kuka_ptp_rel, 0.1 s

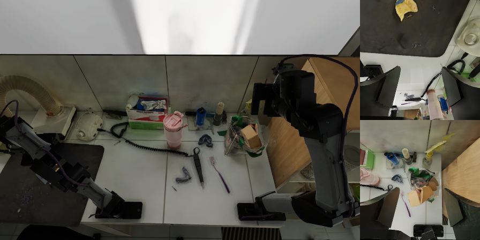R joints 21 76 116 -76 17 11, 276 -254 424, 83 -1 -55, 0 -100 1, 87. L joints 58 100 95 -75 0 -38, 192 577 180, 9 13 -99, 99 10 10, 80. Camera -159 34 956, 57 1 -82, 1 -100 -1

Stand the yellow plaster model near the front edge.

L: PTP_REL {A1 1.99, A2 2.96, A3 -0.05, A4 1.59, A5 -0.58, A6 -3.48}
L: GRIP(79.9)
